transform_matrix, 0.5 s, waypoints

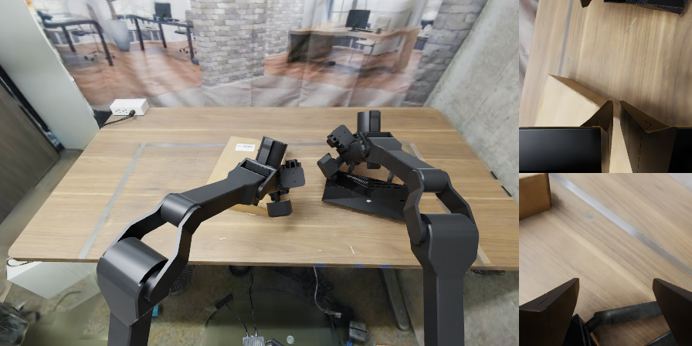R 630 -210 74, 68 25 -69, 55 -80 25, 63. L 501 -33 96, 65 -36 -67, -75 -16 -64, 5. Camera 23 19 639, 68 2 -73, 1 -100 -2
right matrix: 0.482 0.551 0.681 0.630 0.550 -0.796 0.255 -0.210 0.682 0.252 -0.687 0.074; gripper: 0.063
left matrix: -0.120 -0.748 0.652 0.501 -0.920 -0.163 -0.356 -0.033 0.373 -0.643 -0.669 0.096; gripper: 0.005

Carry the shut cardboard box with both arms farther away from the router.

right matrix: 0.105 0.871 0.481 0.582 0.840 -0.336 0.426 -0.102 0.533 0.359 -0.766 0.073
left matrix: -0.398 -0.716 0.574 0.564 -0.913 0.244 -0.328 0.149 0.095 -0.654 -0.751 0.096
